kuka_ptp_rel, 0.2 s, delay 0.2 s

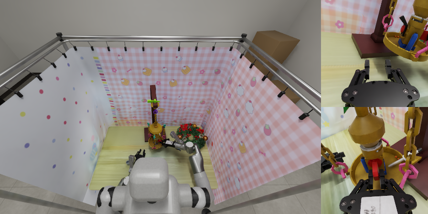R joints 10 26 -12 -100 23 32 53, 446 -46 135, 35 90 -26, 89 -41 -21, 12. L joints 36 14 15 -116 -17 -11 -1, 378 125 87, 96 -27 -2, -25 -93 25, 30. Camera -113 -31 1173, 69 0 -72, 0 -100 1

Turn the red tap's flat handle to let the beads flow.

R: GRIP(27.5)
L: GRIP(30.5)
